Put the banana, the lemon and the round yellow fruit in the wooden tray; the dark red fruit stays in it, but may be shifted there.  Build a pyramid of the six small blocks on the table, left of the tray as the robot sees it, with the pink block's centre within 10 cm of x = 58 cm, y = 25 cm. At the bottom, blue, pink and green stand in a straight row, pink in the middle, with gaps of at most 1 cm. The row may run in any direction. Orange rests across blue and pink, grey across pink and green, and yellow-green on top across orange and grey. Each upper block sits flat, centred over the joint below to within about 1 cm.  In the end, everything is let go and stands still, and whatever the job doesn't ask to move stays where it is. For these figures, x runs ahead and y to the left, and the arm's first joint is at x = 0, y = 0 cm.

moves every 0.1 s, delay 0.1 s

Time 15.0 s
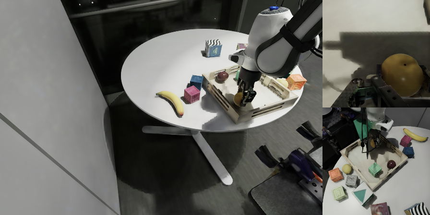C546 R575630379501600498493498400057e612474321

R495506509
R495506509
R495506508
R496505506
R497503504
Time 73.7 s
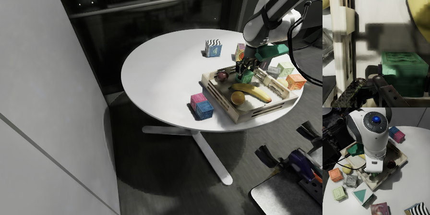C546 R593631420500600500406500466053e613487335

R500501501500500500460
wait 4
R501488498
R502475494
R498451493
R494430491
R472432484
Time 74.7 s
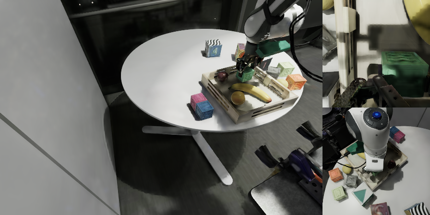C546 R592622420500600499406500466053e613484332

R451442476
R431468472
R420490472501502498490
R418507473501502498490
R419514475501503498490
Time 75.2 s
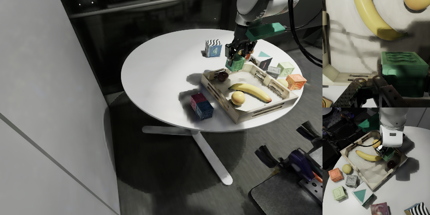C546 R567607410498600499406498466053e609476322

R421516480501502498490
R421516484502502498490
R421523487502502498490
R421529488501502498490
R434541493501502498490
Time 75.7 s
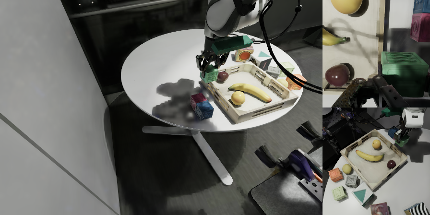C546 R537611398498600499406498467053e598481320

R447551499501502498490
R469552505502502498490
R485548508502502498490
R495536508503501499490
R500524505503501500490
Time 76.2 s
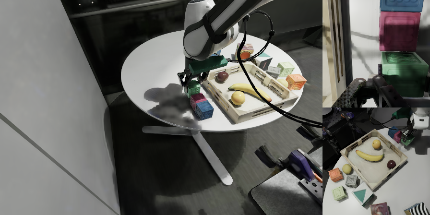C546 R525627394500600497405499468053e588491323

R502515502503501500490
R503511499503501500490
R503508499503501500490
R502507500503501500490
R501505501503501500490
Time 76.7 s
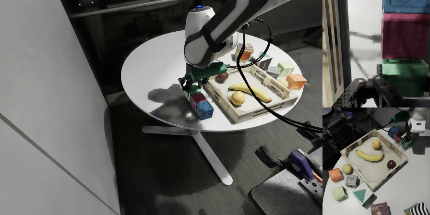C546 R526631393500600497405499468053e587494324

R500503502
R500503502
R500503502
R500503501
R500502500
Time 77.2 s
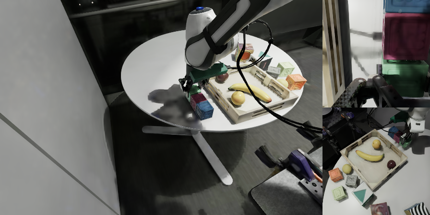C546 R526631394500600500405500468053e587494324

hold
hold
hold
hold
hold
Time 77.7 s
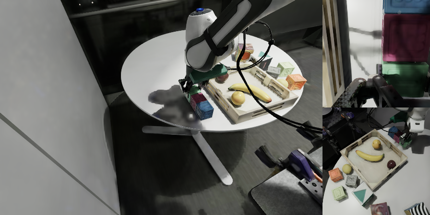C546 R526632393500600500405500469053e587494324

hold
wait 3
R499501501
R498503501
R498502501500500500516
R499502501500500500516
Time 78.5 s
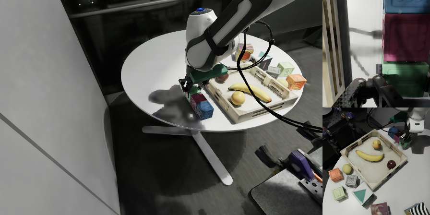C546 R526632393500600500405500469053e588494325

R499502501500500500516
R499502501500500500511
R499502501
R499502501
R499502501
R499502501
R499502501
R499502502
R499501502
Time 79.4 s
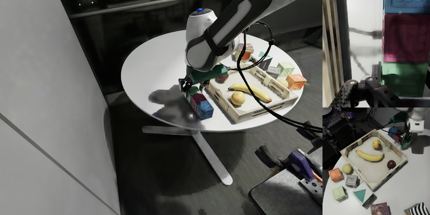C546 R527632393500600500405500469069e588494325

R499488501500500500515
R500475500500500500515
R510453501500499500514
R521434501499497499500
R547435505499493498500
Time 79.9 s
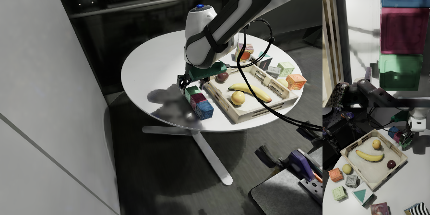C546 R525625396499600501405499469084e590491324

R571444508498489498500
R589465511498485498500
R597482512498483498500
R596493511498481499487
R591497511499480499487
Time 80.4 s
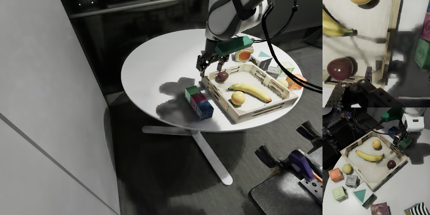C546 R553612405500600500411500454083e603480323

R587497510500479500488
R585495509500479500500
R584493509500478500500
R583492510500478500500
R583492510500479501500
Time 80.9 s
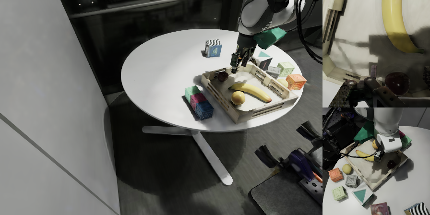C546 R586614414501600500426501432071e616477326

R582493511500480501500
R581494511500481501500
R580494511500482501500
R572495510500484501500
R564496510500487500500
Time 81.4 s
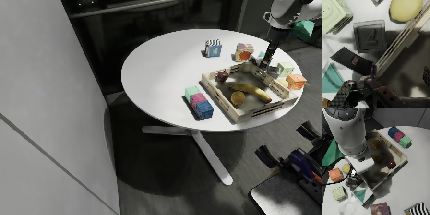C546 R619614422501600500443500418071e627477329

R539496506500491500500
R517497503500494500500
R500498500499496501500
R494499499499497501500
R495499499
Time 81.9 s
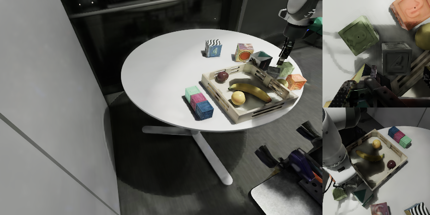C546 R629613424500600501449501414071e632477329

R498499499
hold
hold
hold
hold
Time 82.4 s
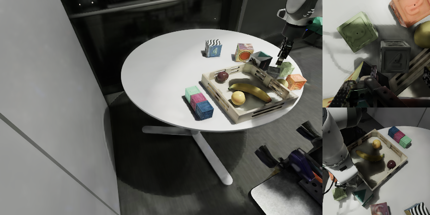C546 R628613424500600500450500413071e632477329

hold
hold
hold
R501510501
R502520503500499500500
R502536504
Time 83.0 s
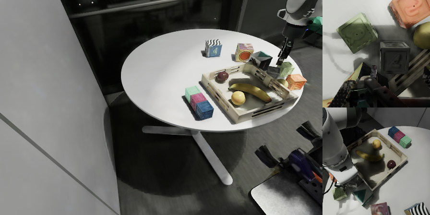C546 R629614423500600499450499413071e632478331

R502548507
R501549506
R501544505
R500531502
R500520499
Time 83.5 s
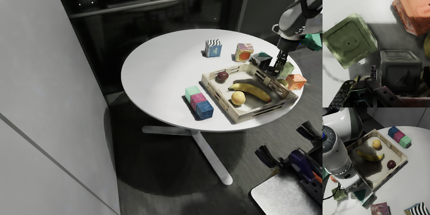C546 R629630423500600498451498413071e632485337

R500508500
hold
R500498501
R500498501
R500498501
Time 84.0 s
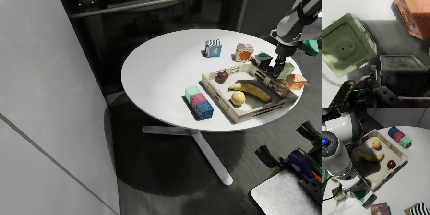C546 R629633423500600498451499413071e632487339

R500498500
R500499498
R500499496
R500499496
R500499496
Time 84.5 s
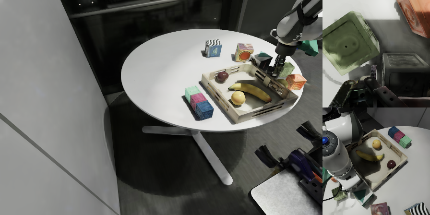C546 R629633423500600500451500413071e632487339

R500498497
R500497498
R500497499
R500497499
R500498499
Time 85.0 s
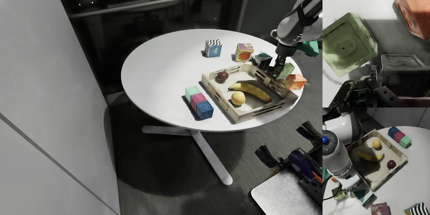C546 R629632423500600500451500413071e632487339

hold
hold
hold
hold
hold
R500500500500500500460
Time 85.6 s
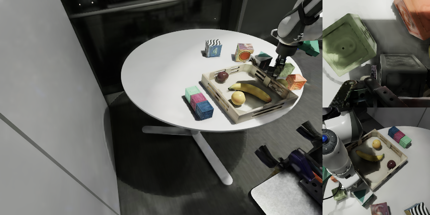C546 R629632422500600500451500413071e632486338

R500500501500500500460
R500500501500500500460
R500500500500500500460
R500501500500500500460
R500501500500500500460
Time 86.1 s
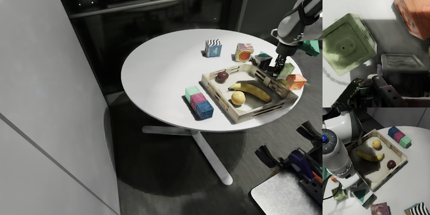C546 R629632422500600500451500413055e632486338

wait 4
R500488497
R500476494
R500452494
R500430493
R487420488499502500490
R473419483499504500490
